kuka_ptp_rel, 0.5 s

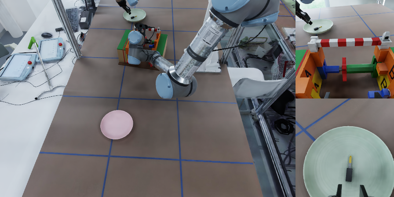R joints 63 -52 62 -110 120 154, 630 -562 81, -36 -32 -88, -66 75 0, 34. L joints -38 -133 -71 -163 -133 4, 460 -21 165, -11 -75 -65, -99 16 -3, 76. Camera 377 1112 1026, 3 -58 -82, -100 -4 0

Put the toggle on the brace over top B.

R: PTP_REL {A1 -0.83, A2 -0.36, A3 -2.59, A4 2.14, A5 0.55, A6 1.71}
R: GRIP(33.9)
L: GRIP(75.7)
